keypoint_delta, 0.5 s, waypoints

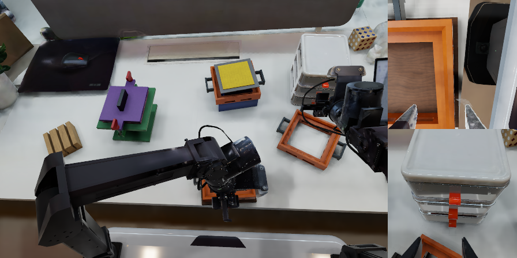R 302 577 397, 9 55 83, 99 -1 -10, 35. L 19 657 175, 17 99 1, 3 0 -100, 37. Camera 742, -9 87 48, 99 11 0

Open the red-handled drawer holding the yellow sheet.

R512541560510491509517491500 L500497500502501495502501504
